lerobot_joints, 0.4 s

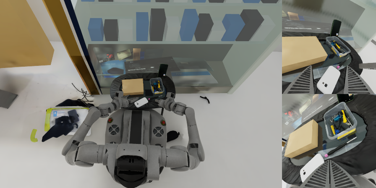R joints -81 -35 2 -112 109 -61 -49, 555 -160 86, 57 42 -71, 0 -86 -51, 0. L joints 84 38 10 -127 -76 52 20, 549 43 134, 66 -55 -51, -41 -83 37, 81. Camera -157 -29 1326, 53 0 -85, 5 -100 2
{"right_j1.pos": -80.8, "right_j2.pos": -35.0, "right_j3.pos": 2.3, "right_j4.pos": -112.1, "right_j5.pos": 109.0, "right_j6.pos": -61.3, "right_j7.pos": -49.0, "right_grip.pos": 0, "left_j1.pos": 83.7, "left_j2.pos": 38.3, "left_j3.pos": 10.5, "left_j4.pos": -126.8, "left_j5.pos": -76.1, "left_j6.pos": 51.6, "left_j7.pos": 20.4, "left_grip.pos": 67}

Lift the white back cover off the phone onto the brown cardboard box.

{"right_j1.pos": -66.9, "right_j2.pos": -39.1, "right_j3.pos": -8.5, "right_j4.pos": -94.6, "right_j5.pos": 122.3, "right_j6.pos": -60.0, "right_j7.pos": -50.9, "right_grip.pos": 0, "left_j1.pos": 64.3, "left_j2.pos": 40.6, "left_j3.pos": 24.6, "left_j4.pos": -117.9, "left_j5.pos": -69.2, "left_j6.pos": 61.8, "left_j7.pos": 11.3, "left_grip.pos": 68}
